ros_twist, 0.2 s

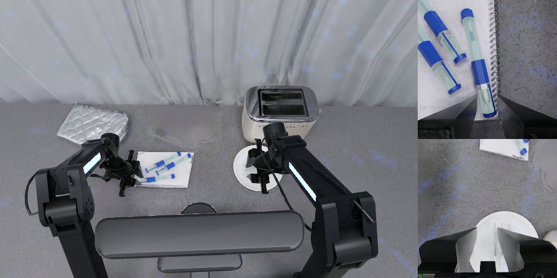R 358 -155 133, 11 37 -92, 99 -3 10, 31. L 386 230 31, -9 -34 -94, -99 12 5, 26. Camera 70 -19 929, 47 -1 -89, -6 -100 -2

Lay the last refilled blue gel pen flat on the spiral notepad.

right_twist: {linear: {x: 0.000, y: 0.000, z: 0.000}, angular: {x: 0.00, y: 0.00, z: 0.00}}
right_gripper: {position: 0.032}
left_twist: {linear: {x: -0.019, y: 0.030, z: 0.148}, angular: {x: -0.02, y: -0.01, z: 0.03}}
left_gripper: {position: 0.040}
